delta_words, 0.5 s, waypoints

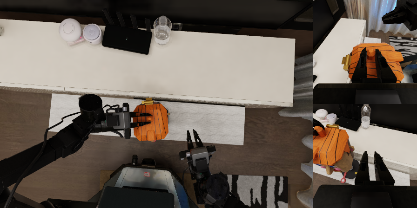R 107 608 -63, -18 34 92, 98 -1 19, 11. L -25 609 -17, 96 26 7, 8 -1 -100, 18. Camera 870, -1 100 5, 100 1 0

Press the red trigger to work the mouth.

R left 23 down 50 near 18 tipnear 5 ccw 6 tipright 10 close 1 L left 14 up 4 open 10
